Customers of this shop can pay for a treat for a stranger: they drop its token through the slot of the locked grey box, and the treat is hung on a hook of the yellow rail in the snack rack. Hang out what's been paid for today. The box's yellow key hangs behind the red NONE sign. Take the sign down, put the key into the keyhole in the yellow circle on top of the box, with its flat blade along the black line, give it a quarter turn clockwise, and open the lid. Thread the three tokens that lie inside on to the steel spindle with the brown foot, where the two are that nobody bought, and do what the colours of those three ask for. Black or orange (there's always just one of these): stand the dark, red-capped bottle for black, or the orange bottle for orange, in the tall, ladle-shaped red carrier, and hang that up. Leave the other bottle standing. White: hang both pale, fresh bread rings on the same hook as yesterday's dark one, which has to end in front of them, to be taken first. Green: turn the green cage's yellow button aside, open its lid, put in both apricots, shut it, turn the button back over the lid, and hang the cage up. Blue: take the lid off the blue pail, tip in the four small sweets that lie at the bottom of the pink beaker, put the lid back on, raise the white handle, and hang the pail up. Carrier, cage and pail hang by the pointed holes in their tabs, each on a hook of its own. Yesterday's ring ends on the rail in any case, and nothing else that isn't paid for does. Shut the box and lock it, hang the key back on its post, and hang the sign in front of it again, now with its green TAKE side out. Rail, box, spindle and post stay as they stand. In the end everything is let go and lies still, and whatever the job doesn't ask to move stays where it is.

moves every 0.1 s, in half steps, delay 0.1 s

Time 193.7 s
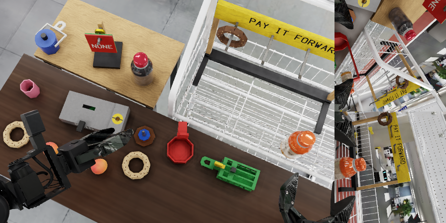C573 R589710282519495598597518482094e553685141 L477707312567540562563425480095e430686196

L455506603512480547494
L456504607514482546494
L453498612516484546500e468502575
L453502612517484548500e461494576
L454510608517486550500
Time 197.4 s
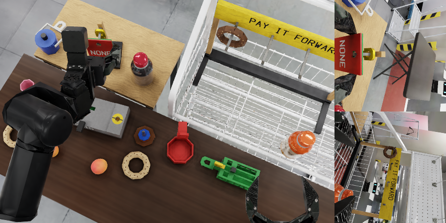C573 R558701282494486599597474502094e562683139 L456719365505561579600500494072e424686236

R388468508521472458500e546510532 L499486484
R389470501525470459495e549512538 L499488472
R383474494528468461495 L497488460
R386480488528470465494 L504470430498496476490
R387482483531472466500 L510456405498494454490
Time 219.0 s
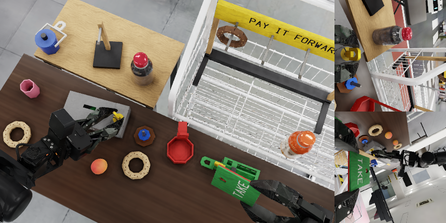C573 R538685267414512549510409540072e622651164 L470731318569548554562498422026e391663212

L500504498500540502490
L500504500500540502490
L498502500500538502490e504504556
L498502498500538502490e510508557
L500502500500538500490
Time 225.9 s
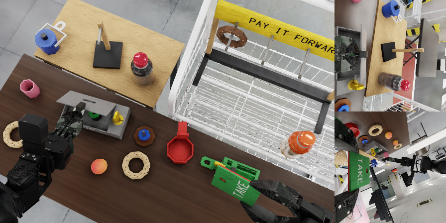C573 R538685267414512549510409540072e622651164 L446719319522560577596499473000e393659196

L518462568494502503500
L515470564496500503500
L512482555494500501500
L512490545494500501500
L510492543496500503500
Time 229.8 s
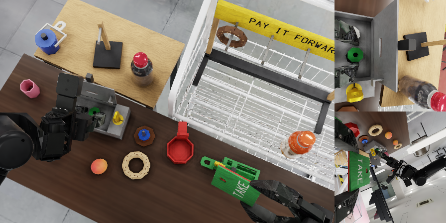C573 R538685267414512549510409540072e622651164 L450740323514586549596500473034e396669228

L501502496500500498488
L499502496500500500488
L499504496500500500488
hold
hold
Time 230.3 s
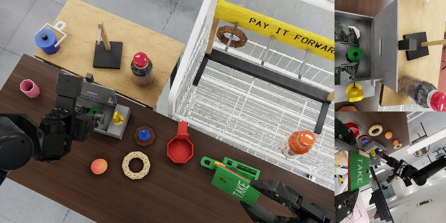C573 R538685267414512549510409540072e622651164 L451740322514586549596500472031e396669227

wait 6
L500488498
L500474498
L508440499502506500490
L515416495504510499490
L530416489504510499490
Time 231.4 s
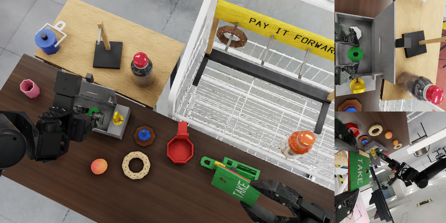C573 R538685267414512549510409540072e622651164 L452730320516586548595499469031e395668228

L543432476502508500490
L565448468504506499490
L579458464
L599480462
L608496469500500498490
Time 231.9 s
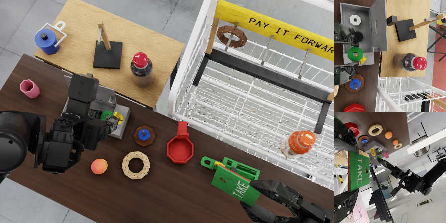C573 R538685267414512549510409540072e622651164 L468719312517586549594501467031e398669231

L599514473498496498490
L587524477498494498490
L557536488498494498490e530522509
L535542492498494498490e514512502
L510536498
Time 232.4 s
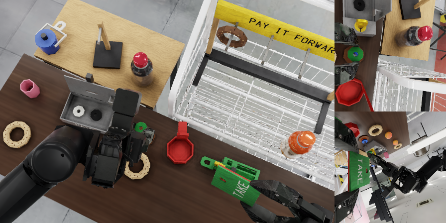C573 R538685267414512549510409540072e622651164 L485726308514587548596500472031e407677235

L508524497
L500510502
L500504500
hold
hold
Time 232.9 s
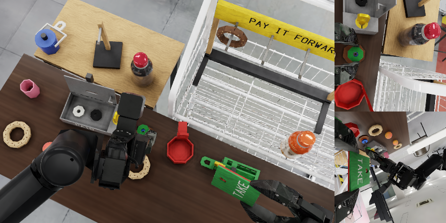C573 R538685267414512549510409540072e622651164 L486729307514587548596500472031e407677234

L500502500
L500506500502500500490
L500510500
L500512500
L500514500
L500514500
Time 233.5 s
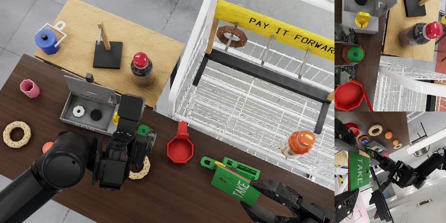C573 R538685267414512549510409540072e622651164 L486731308514586549596500472031e407678233

L500508498
hold
hold
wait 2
L500514502
L500528502
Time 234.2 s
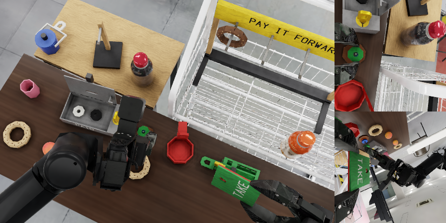C573 R538685267414512549510409540072e622651164 L486733308514586549596500472031e408678233

L500534498
L499530496
L499518496500500500514
L499508496500500500512
L500502500500500500510
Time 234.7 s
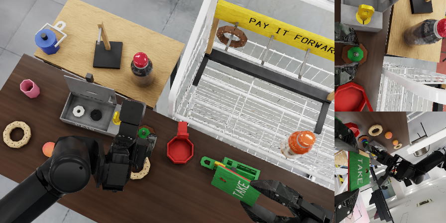C573 R538685267414512549510409540072e622651164 L485739308514586549596500472035e408678231

L502500500
hold
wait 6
L499472496
L497442492
L488428500490484502500
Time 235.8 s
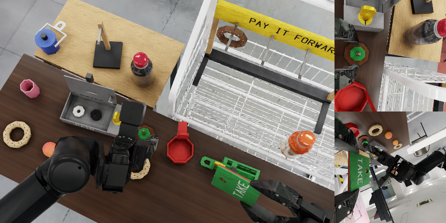C573 R538685267414512549510409540072e622651164 L485734306514587548596500472041e406675235

L478430504476468504500
L464438516474462503500
L439448525477464508500
L406468533480460512500e431358593
L395480539482456511500e456394548
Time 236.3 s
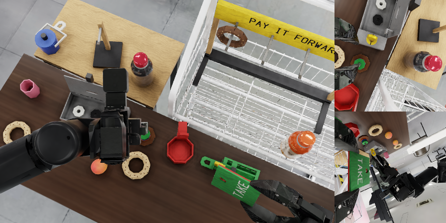C573 R538685267414512549510409540072e622651164 L475721308499595531600500503041e398661252

L387506540490454510500
L387524538497454507500
L397546526505458503500
L406552523511460502500
L426550517512468500500e482470491
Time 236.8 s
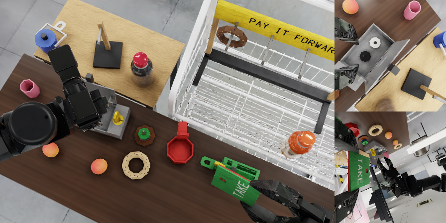C573 R538685267414512549510409540072e622651164 L449725318484596524590504542041e390644255

L440544519514474500500e489478494
L467524508508486501500
L489512496
hold
hold
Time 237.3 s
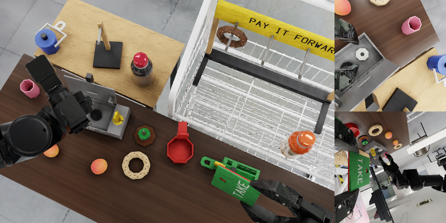C573 R538685267414512549510409540072e622651164 L440732321481594529583500556041e387638253

L506502499502528502500
L514502500506554501500
L510502498508562501500
L510504496508562501500
L507506495507562503500
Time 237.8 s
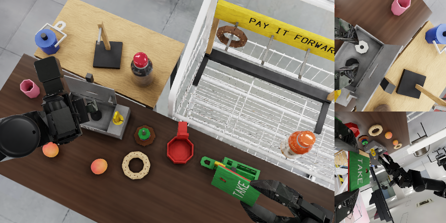C573 R538685267414512549510409540072e622651164 L444732322497592539599496516041e385626256

L509506494507562503500
L508506497509562503500
L510506496509562503500
L510508496508560501500
L510506498508560501500
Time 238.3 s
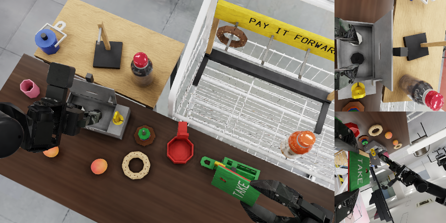C573 R538685267414512549510409540072e622651164 L449733322522588541591496459041e386614259

L508506497509560503500
L510504500508562501500
L504522501504536501500
L496538503502506502500
L501534496
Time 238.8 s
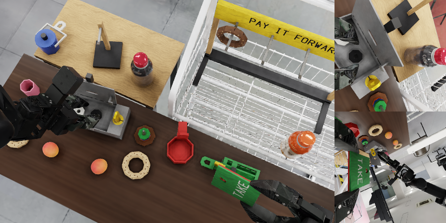C573 R538685267414512549510409540072e622651164 L451738321536587535569500428041e387614259

L500520500
L500508502500500500476
L502502500500502500476
L500500500500502500481
L500500500500500500492
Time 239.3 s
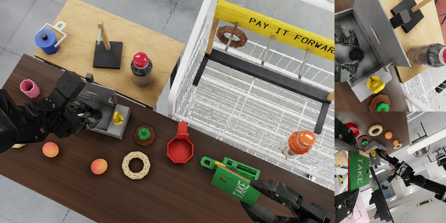C573 R538685267414512549510409540072e622651164 L451740321536586535569500428020e386620257

hold
hold
hold
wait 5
L500500500500500500511
L500498500500500500511
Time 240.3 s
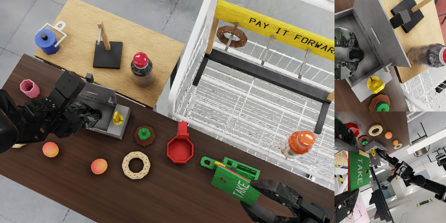C573 R538685267414512549510409540072e622651164 L451740321536587535569500428020e386620257

L500498500500500500520
L498498500500500500515
L500500498493500507510
L502500498486500515500
L514490512486500515500
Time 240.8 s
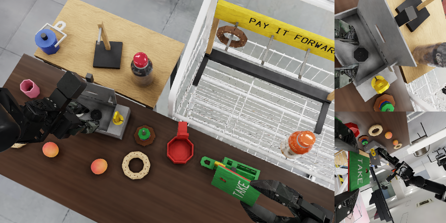C573 R538685267414512549510409540072e622651164 L450741319530591529569500428039e386625257

L515490514486500513500
L517494515495500505500
L513500516
L501508504
L502508502
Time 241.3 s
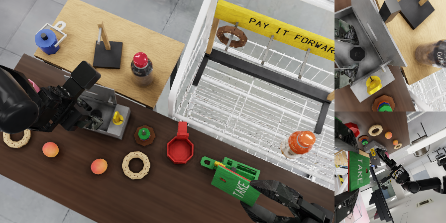C573 R538685267414512549510409540072e622651164 L451742320524594523569500427039e388640255

L503502504500500498478
L500500502500500498478
L499498504500500500483
L498500502500500502488
L500498502502500500488
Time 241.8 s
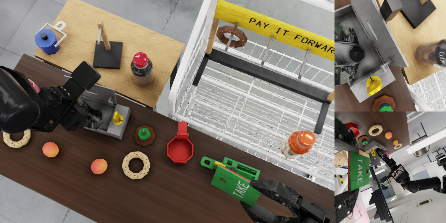C573 R538685267414512549510409540072e622651164 L451742320524594523569500427031e388641255

L500498502500500500488
hold
L503498504
hold
hold
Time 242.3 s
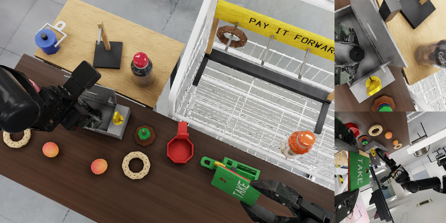C573 R538685267414512549510409540072e622651164 L451742321524594523569500427031e388640255

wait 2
L500486500
L500472500
L508438497498496500490
L516416489494492501490
L540410485496494499490
L557416480498496498490
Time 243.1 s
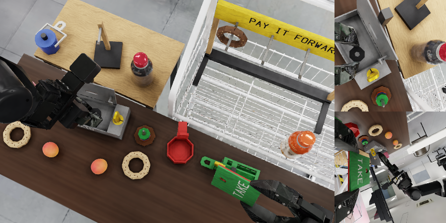C573 R538685267414512549510409540072e622651164 L454730318523595521572498430031e388636256

L574444471e523540516
L582466471e530546521
L601490462
L615500463502504498490
L600512468504506497490
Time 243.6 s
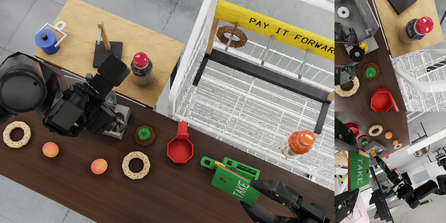C573 R538685267414512549510409540072e622651164 L476720310522595521573498431031e395646261

L572516479504506497490
L539532489504506499490
L523544494504506497490
L507540495e501510492
L501528494e497500496
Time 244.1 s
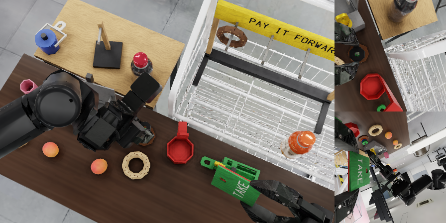C573 R538685267414512549510409540072e622651164 L487727307525594523569499428031e402656263

L498514498
L498504500
hold
hold
L494496499500500502490
L488490500
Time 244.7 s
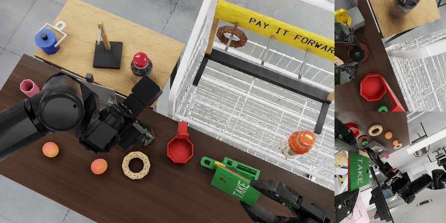C573 R538685267414512549510409540072e622651164 L486730307525594523569500428031e402656262

L492496499
L496506501
L500508498
L502504498
hold
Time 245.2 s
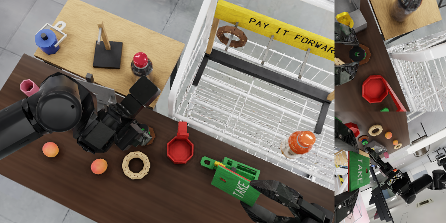C573 R538685267414512549510409540072e622651164 L485730307524594523569500428031e401655262

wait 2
L500504500
L500506500500502498490
L500510498
L498512500
L500512500
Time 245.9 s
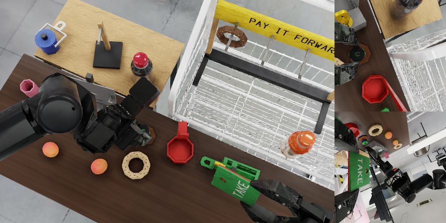C573 R538685267414512549510409540072e622651164 L485732307525594523568500427031e401655261

L502512500
L500510498
L500504498
hold
hold
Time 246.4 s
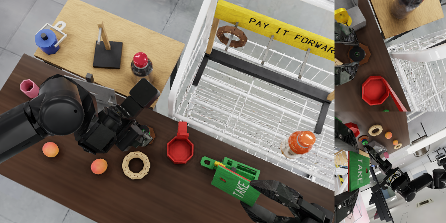C573 R538685267414512549510409540072e622651164 L485733307525594523568500427031e401656261

hold
L500518498
L500534498
L499528496500498502514
L501510496500498500512
L502500498500500500509
hold
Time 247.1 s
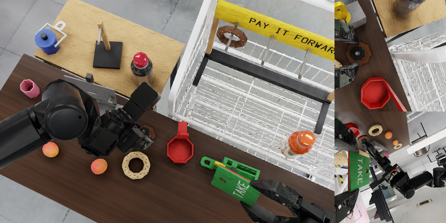C573 R538685267414512549510409540072e622651164 L485738307525594524569500428039e402658260

hold
hold
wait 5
L498472498
L495442497
L484428503494480501500
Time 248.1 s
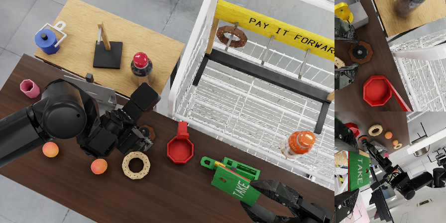C573 R538685267414512549510409540072e622651164 L485732305524594523569500428041e400655260

L472434503489460506500
L442452504485448509500
L417466502486444511500
L397486514490438512500
L397496524492434512500
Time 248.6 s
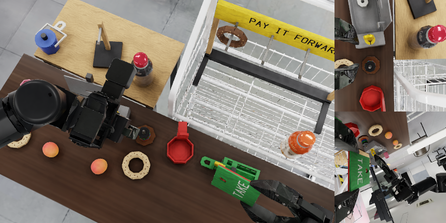C573 R538685267414512549510409540072e622651164 L470720308508598520594499467041e394646259

L399516538498430513500
L409530546506430511500
L417544537511430506500e485478486
L420548532515430503500e489490486
L430548518516436501500
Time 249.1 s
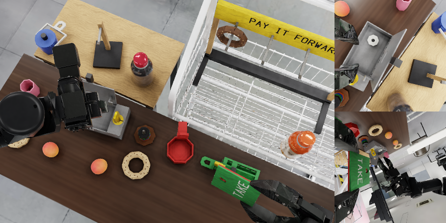C573 R538685267414512549510409540072e622651164 L447727320487596525594504533041e388639255

L443546512518442499500
L471528499510470498500
L493512493500492500500
hold
hold
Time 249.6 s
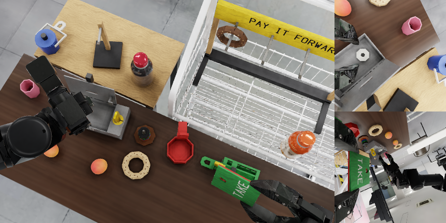C573 R538685267414512549510409540072e622651164 L440732321481594529583500555041e388643252

hold
hold
L494518509
L489534518
L492544512
L499542504
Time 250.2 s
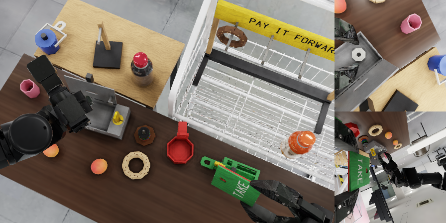C573 R538685267414512549510409540072e622651164 L438738324481594529583500556041e389646252

L502532500
L500520500
L500508500500500500477
L499506496500500500477
L499504496500500500482
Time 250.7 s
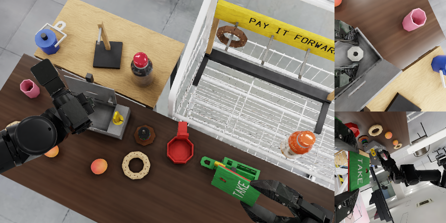C573 R538685267414512549510409540072e622651164 L439742324481594529583500556034e390649251

L500502498498500500488
L500502498498500500488
L500502498500500500488
hold
hold
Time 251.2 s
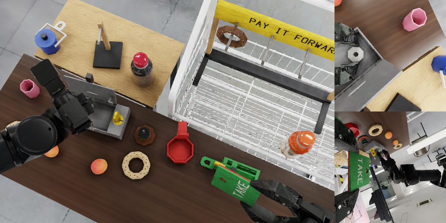C573 R538685267414512549510409540072e622651164 L439742324481594529583500556031e390649251

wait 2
L500488498
L500474498
L508448501494504501490
L519428503490508502490
L546420506492510499490
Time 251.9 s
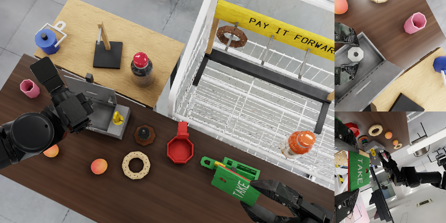C573 R538685267414512549510409540072e622651164 L440735321480595523585504553031e390647253

L565426501492508499490
L588442491496506499490
L597454485498504498490e535486563
L598466479
L588470480
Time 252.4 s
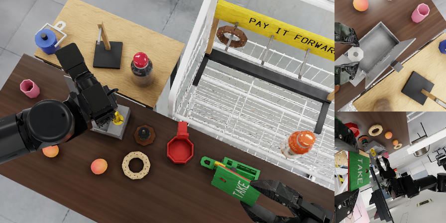C573 R538685267414512549510409540072e622651164 L459723316481597518587508549031e398646264

L599480473508500501490
L606486469512498500490
L594500471514498498490
L575510479514496498490
L546528484510494500490e565504537
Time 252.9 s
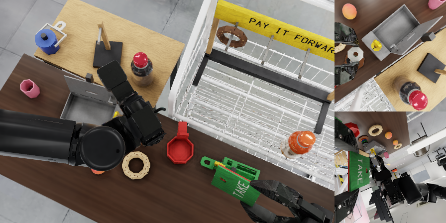C573 R538685267414512549510409540072e622651164 L481723308481595524584503554031e413641280

L531536492512496500490
L511532502508498499490
L504526499
L498510502e512488510
Le512484512
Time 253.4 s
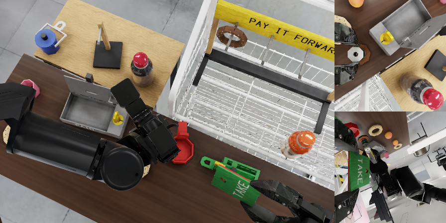C573 R538685267414512549510409540072e622651164 L485730307481594528583500555031e421643284

L505492507
L505494507
L503494506
L503494506
L503496504
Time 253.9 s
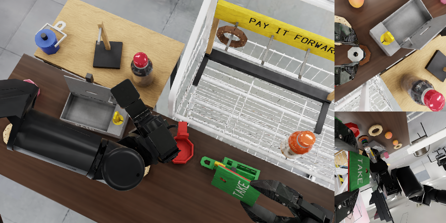C573 R538685267414512549510409540072e622651164 L485730307481594528584500555031e422641285

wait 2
L501500504
L499504506
L499510504
L496514501e519484513
L497516496e523480516
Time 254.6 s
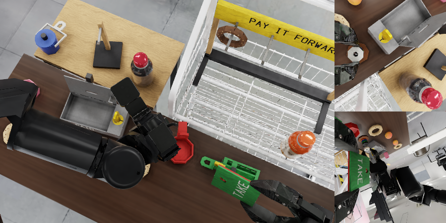C573 R538685267414512549510409540072e622651164 L485732308482594529583499555031e422641285

L498510500
L500508500
L498504498
L498504498
L498504498
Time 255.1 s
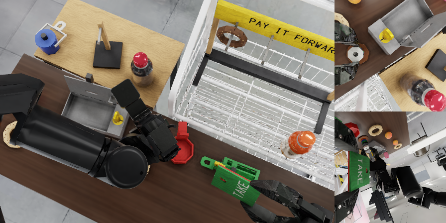C573 R538685267414512549510409540072e622651164 L485733308482594529584499555031e424639287

L497502496
L497502496
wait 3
L500512500500498502490
L500522498
L500516498500500502514
L500506500500500500512e509494505
L502500500500500500510e507492505
L502496502
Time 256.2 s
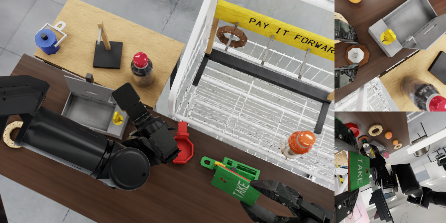C573 R538685267414512549510409540072e622651164 L484736308480594529583500556040e426640287

L502496502
L502498502
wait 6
L502470498
L503440495
L498436511502506500500
